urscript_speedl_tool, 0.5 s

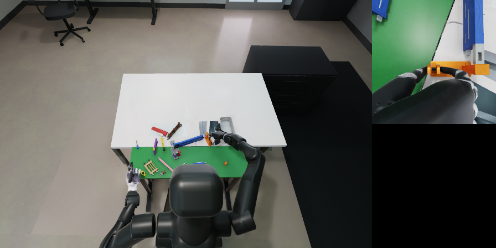R 190 1211 649, -38 91 -18, -36 3 93, 18, tips 2 93 166, 2 132 184, -10 96 122, -27 101 119, -48 106 117. L -322 1079 432, 10 -70 71, -32 65 69, 21, tips -4 104 163, -3 145 171, 7 110 114, 24 113 115, 42 111 114. Camera 1249, 1 83 56, 100 -1 0

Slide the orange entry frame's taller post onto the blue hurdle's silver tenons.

speedl(in_tool([0.006, -0.001, 0.006, 0.02, 0.00, 0.00]), a=5) # right
rq_move(255) # right
set_thumb([0.000, 0.000, 0.000]) # right
set_index([0.000, 0.000, 0.000]) # right
set_middle([0.000, 0.000, 0.000]) # right
set_ring([0.000, 0.000, 0.000]) # right
set_little([0.000, 0.000, 0.000]) # right
speedl(in_tool([0.000, 0.000, 0.000, 0.00, 0.00, 0.00]), a=5) # left
rq_move(189) # left
set_thumb([0.000, 0.000, 0.000]) # left
set_index([0.000, 0.000, 0.000]) # left
set_middle([0.000, 0.000, 0.000]) # left
set_ring([0.000, 0.000, 0.000]) # left
set_little([0.000, 0.000, 0.000]) # left
